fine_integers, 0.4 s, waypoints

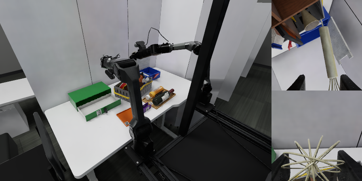R 468 -42 312, 90 8 -43, 5 -100 -8, 45. L 454 66 261, 37 -80 -48, 87 11 49, 33. Camera -306 599 662, 64 -55 -54, -65 -76 0
46838,-4198,31182,-25840,-80,-16155,4527,45389,6561,26119,15796,13584,-3362,3283

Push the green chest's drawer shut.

49355,-5772,29921,-26837,-1981,-15167,0,43938,12057,21751,17042,14393,-690,3418
